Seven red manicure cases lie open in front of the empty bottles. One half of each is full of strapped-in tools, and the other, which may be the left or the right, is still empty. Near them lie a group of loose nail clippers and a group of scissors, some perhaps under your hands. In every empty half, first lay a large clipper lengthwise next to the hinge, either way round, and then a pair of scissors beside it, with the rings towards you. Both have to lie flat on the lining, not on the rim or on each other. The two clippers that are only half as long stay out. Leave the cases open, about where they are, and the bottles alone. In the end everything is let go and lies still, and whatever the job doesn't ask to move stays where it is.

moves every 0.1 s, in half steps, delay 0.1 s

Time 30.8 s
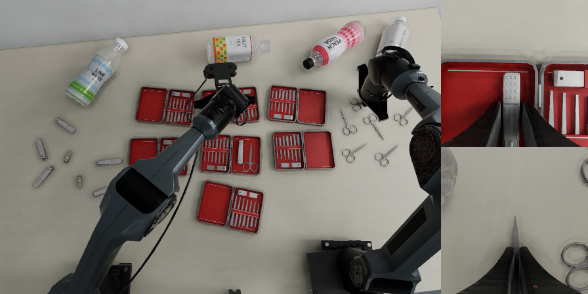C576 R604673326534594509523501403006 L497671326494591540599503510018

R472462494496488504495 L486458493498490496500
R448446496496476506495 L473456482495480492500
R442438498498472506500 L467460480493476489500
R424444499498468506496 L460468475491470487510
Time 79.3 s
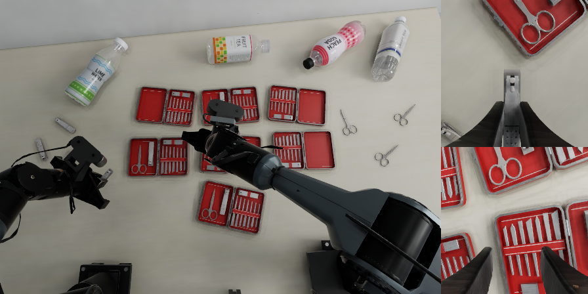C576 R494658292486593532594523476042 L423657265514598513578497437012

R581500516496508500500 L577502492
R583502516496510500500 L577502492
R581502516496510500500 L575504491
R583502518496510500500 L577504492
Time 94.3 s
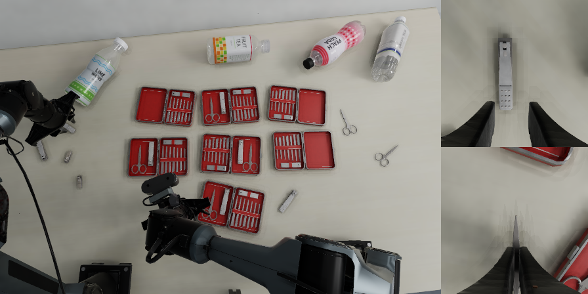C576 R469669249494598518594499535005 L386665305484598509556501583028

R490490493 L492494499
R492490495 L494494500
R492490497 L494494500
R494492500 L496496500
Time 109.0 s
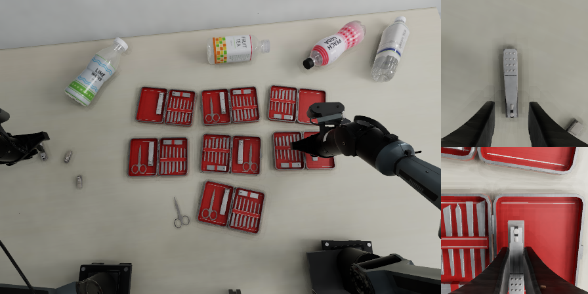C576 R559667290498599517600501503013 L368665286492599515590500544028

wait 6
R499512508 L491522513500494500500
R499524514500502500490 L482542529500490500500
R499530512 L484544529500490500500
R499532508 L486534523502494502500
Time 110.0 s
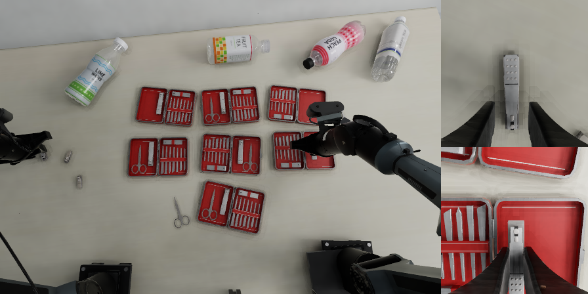C576 R559669291498599517600501503013 L367671288493599514588499548028

R500524504 L491516513
R502518500 L493506512
R502514496 L495506508
R502512494 L498506506
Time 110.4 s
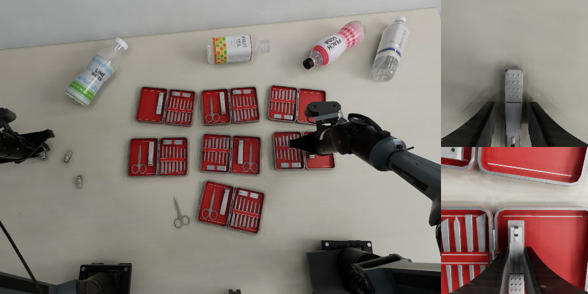C576 R559671292498598518600502503013 L366673289493599515587499549028

R502512494 L498508504
R502512494 L498508504
R503512492 L498508504
R502510494 L500508502
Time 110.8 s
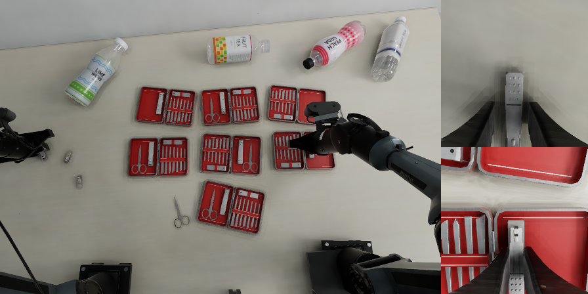C576 R559672292498598518600502502013 L365673289492599515587499549028

R502506494498502500514 L500508502500500500481
R502504498500500500507 L500508502500500500481
L500508500498500500491
L502508500
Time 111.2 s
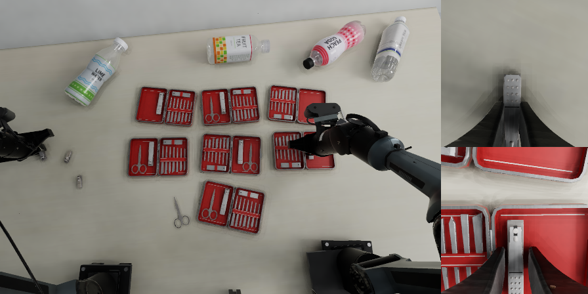C576 R559672292498598517600502502020 L365673290492598516587500549013

L502508500
L504508498
L504506498498500500505
R500482498 L504490496
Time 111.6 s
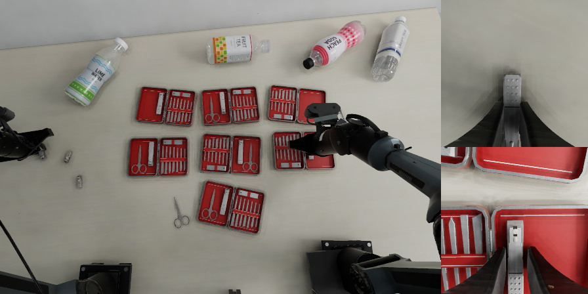C576 R559673292498598517600502502019 L365673290491598516587500549013

R500466500 L504474496
R502462500 L531464492496508498490
R502464504500498500500 L557452488496516498490
R504470506500496500500 L575442485498520500490
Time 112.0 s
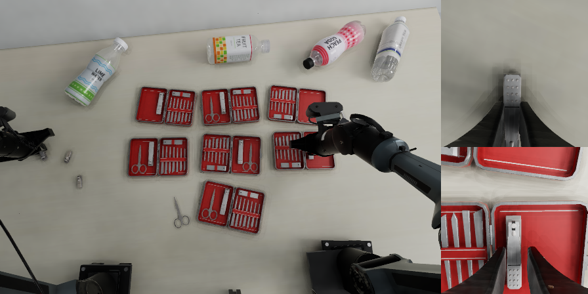C576 R559669291499599516600501502019 L368671289493599514588500547013

R501476508 L561448486500518502490
R503476508502496502524 L563456485500516502490
R503476508502496502524 L570462481500518502490
R505476508502496502513 L582464478498518500490
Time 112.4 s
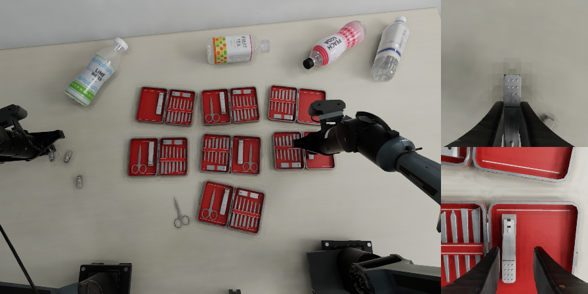C576 R561667291498599516600501504042 L379666287495599514592500539013

R503478508 L563468485500516502490
R505478510502496502500 L565468485500514502490
R505478510 L572470481500514502490
R507478511504496502500 L582470478500516502490
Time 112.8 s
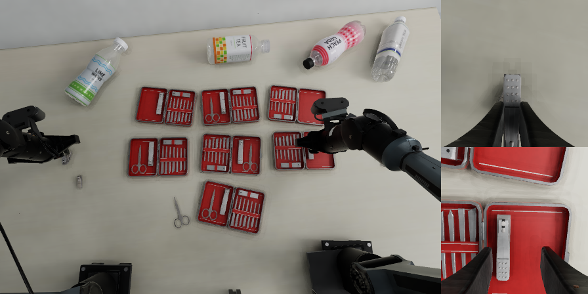C576 R562666292498599516600501506043 L391663285496599513595500530013

R505480510 L563472483502512500490
R505482510502496502500 L563474485502512500490
R507482511 L569476483502514500490
R509480511502496502500 L582476480502516502490
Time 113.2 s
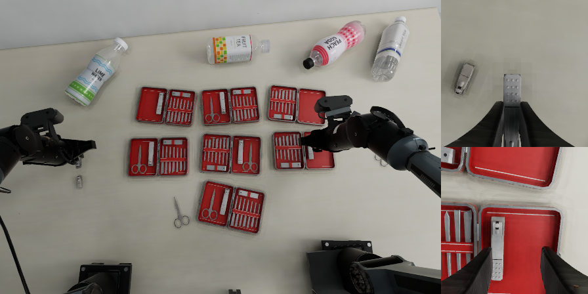C576 R564665293497599516600501508043 L402662282497599513598500522013

R507482509 L565478483502512502490
R507484511 L563478485504512502490
R507484511502496500500 L569478485504512500490
R509482513 L580478482504514500490
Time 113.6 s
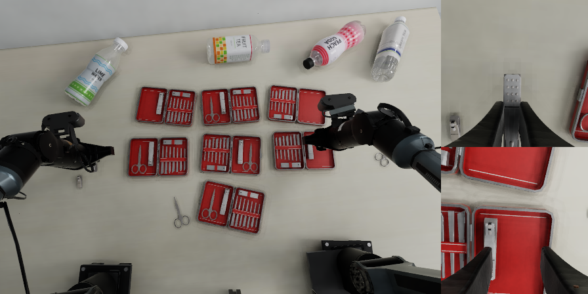C576 R566664294497599516600501509043 L414660280498599512599500514013

R505484510 L563478487504512500490
R507486511502496502500 L563480485504512500490
R509486511 L569480483502512502490
R511486511502494502500 L580480480502514502490
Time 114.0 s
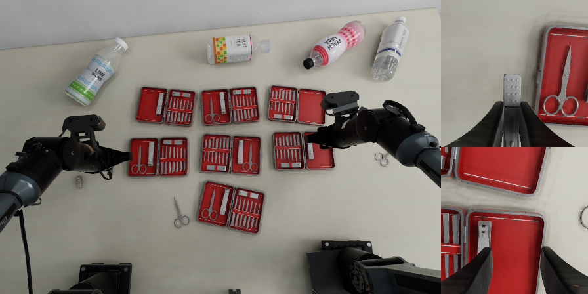C576 R568663295497599517599501511043 L426659278499599513600500507013

R507488511 L561482482502512500490
R507488511 L560484480502512500490
R507488511502496502500 L568484479500512500490
R509490511 L580484476500514500490
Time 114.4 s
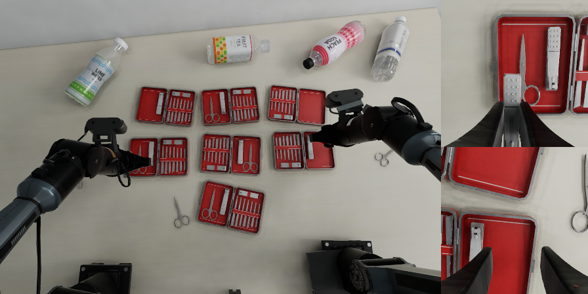C576 R569663296497598517599501513043 L436659276500599514600500500013

R507492509 L560484478500510500490
R507492509500496502500 L559484482502512500490
R509494509 L567482483502512500490
R509494509500496502500 L580482482504514500490
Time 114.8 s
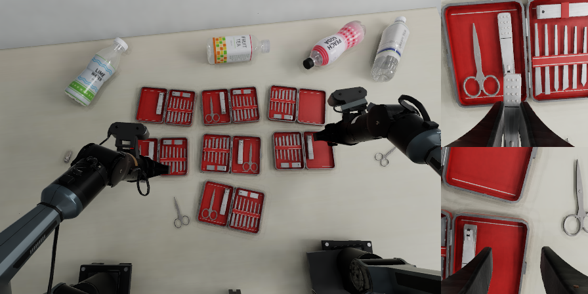C576 R572662297496598518599501515043 L449658273501599513600500491013

R507494509 L563482489504510500490
R507494509500496502500 L563486489502512500490
R507494511 L569486487502512502490
R509494511500496502500 L581486484502516502490
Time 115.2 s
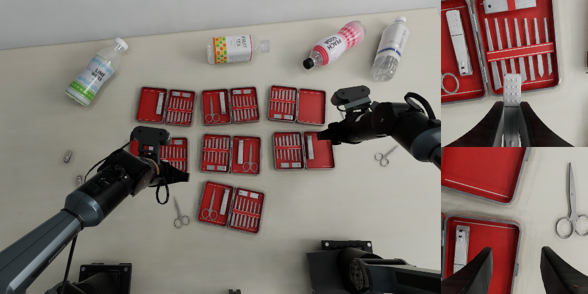C576 R574662298496598518599501517043 L461658270502599514599500484013

R507494509 L563488489502512500490
R507494509500496502500 L561488488502510500490
R509494509 L567488487500512500490
R509494511500496502500 L581488484502514500490
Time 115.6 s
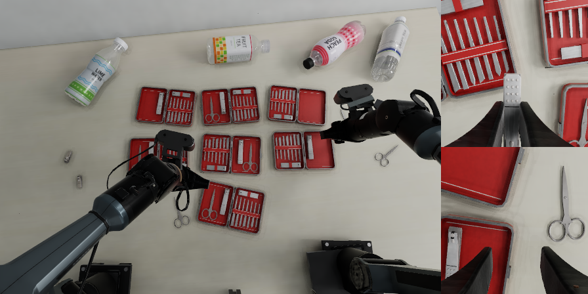C576 R576662299495598518598501518043 L473658268503599514597500477013

R507494509 L563488489502512500490
R507496509500496502500 L563488489502512500490
R507496509500496502500 L567488487502512500490
R509496511502494502500 L579488484502514500490
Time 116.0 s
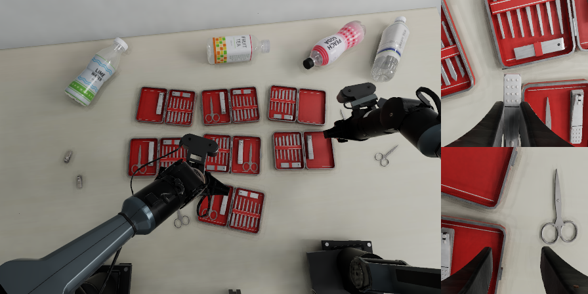C576 R578663300495598518598502520043 L485659266504599514595500469013

R507494509 L561486488502512500490
R507496511 L563486489502512500490
R509496513502496502500 L567488487502512500490
R511496513 L579488484502514500490
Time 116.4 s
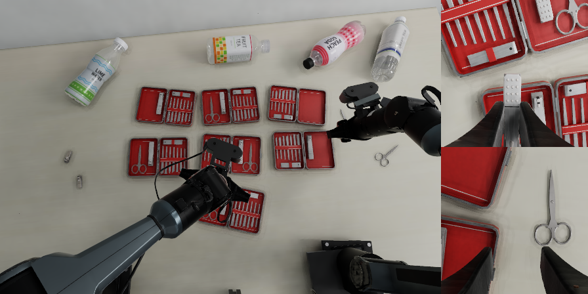C576 R580663300494598518597502522043 L497659264505599514593500462013

R507494513 L563488489502512500490
R507494513502496502500 L563488489502512500490
R509496513 L567488487502514500490
R511496513 L579488484504516500490
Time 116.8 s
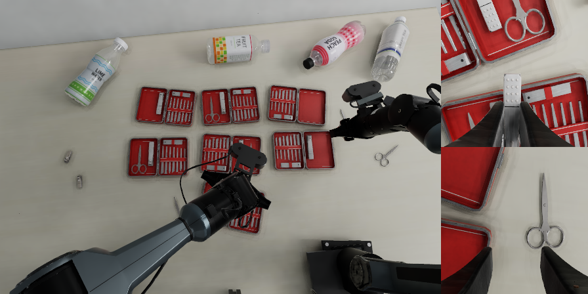C576 R582663301494598518597502524043 L508661261506599513589500455013

R507496511500496502500 L563486487504512500490
R505496510 L563486487504512500490
R507498511500496502500 L567488489502514500490
R509498511502496502500 L579490488502516498490
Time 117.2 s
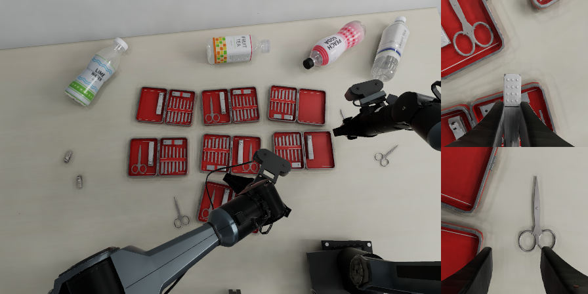C576 R584664302494598518597502526043 L519662259507599514586501449013

R507496509 L561488488502514498490
R505496508 L557488486502514500490
R505496510502496502500 L555488486502514500490
R507496513 L555488488502514500490
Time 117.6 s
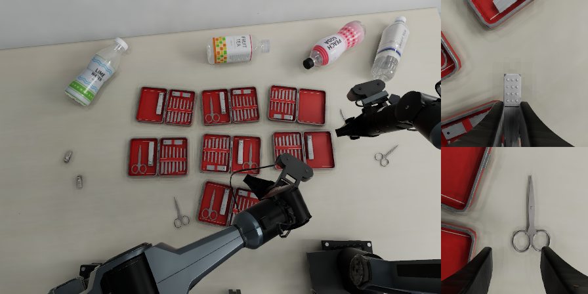C576 R585665303493598518596502527043 L531664257509599514582501442013

R505496512 L547488487502512498490
R503496512 L537486491502510498490
R501496510 L531482492502508498490
R501494510 L520480495
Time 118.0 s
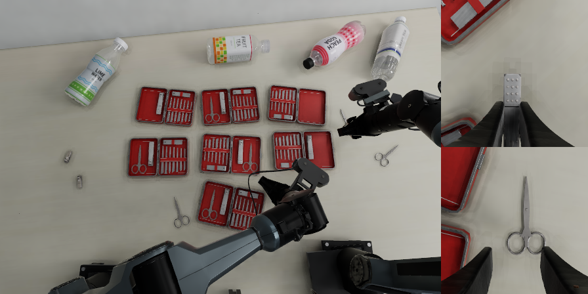C576 R586665303493598518596502528043 L538666256509599514579501438013

R503494510502498500500 L512484495
R503496510502496500500 L506488496
R505498510 L506492496
R507498511 L506494496
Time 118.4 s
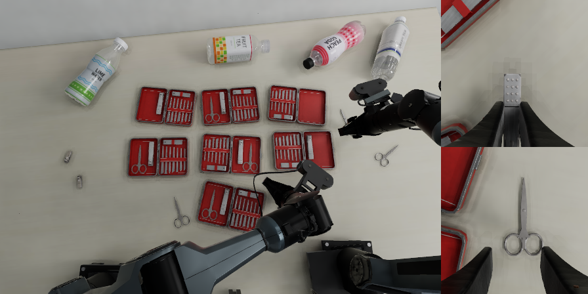C576 R587666304493598517596502529043 L539667255509599514578502437013

R507498513502496502500 L506494496
R505496512 L506488498
R501494512 L508484501
R497492510 L508480503
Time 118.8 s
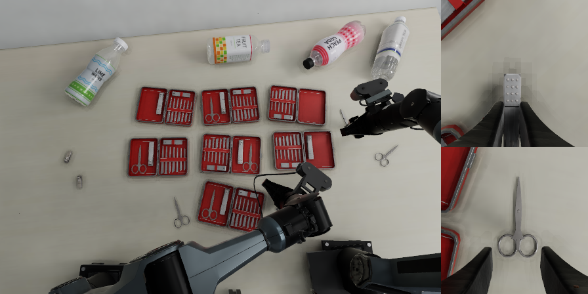C576 R589666304492598517595502531043 L539669254508599513577502437013

R497492508 L508478503
R498492506 L508478503
R498492506 L508478503
R498494506 L508478503
R498496502 L506480502
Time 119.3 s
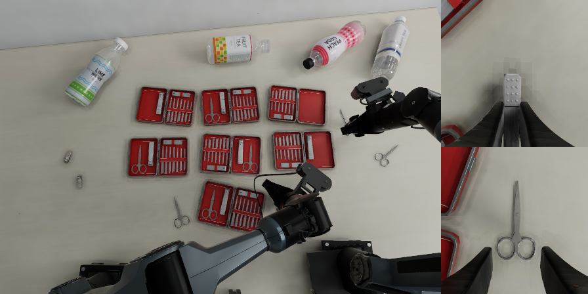C576 R588666305492598518595502531043 L539669254508599513577502437013

L506482502
L504486502
L502494502
hold
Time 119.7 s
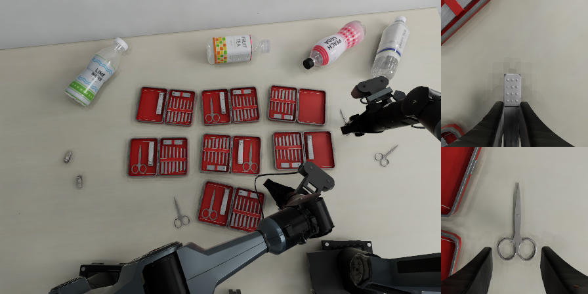C576 R588665305491598518595503531043 L540667254510599514577502437013

hold
hold
R494520522502502500481 L504514496
R489540543502506500481 L509526493
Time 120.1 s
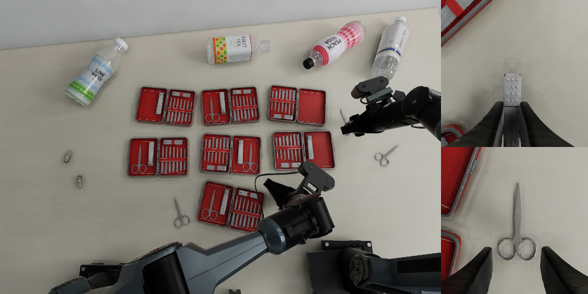C576 R588666306491598518595503531035 L540667254510599514577502436013

R489536543502506500490 L509524493
R492530533 L504530494
R494524522 L500534498
R497520516 L498530500
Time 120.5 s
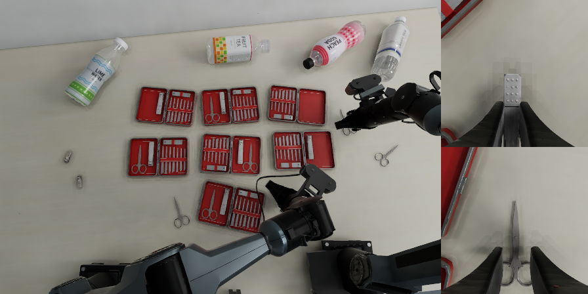C576 R588672310491598517596503529025 L542669253511598515577501436013

R497518512 L494528500
R497512510 L492524497
R497510510 L492524497
R495510508 L490524497498498506490
